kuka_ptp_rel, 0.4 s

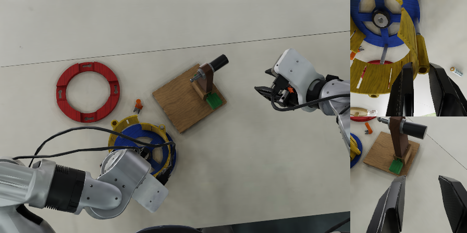R joints -72 -86 62 8 68 28 47, 349 -189 153, 47 60 -64, 79 -61 1, 33. L joints -114 52 -93 -50 -14 64 -78, 203 95 122, 17 21 -96, -75 67 1, 15. Camera 87 -5 919, 26 -2 -97, -6 -100 0

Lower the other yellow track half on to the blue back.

R: GRIP(34.0)
L: PTP_REL {A1 -1.62, A2 -0.90, A3 -2.67, A4 0.29, A5 -4.24, A6 -0.08, A7 5.16}
L: GRIP(0.0)
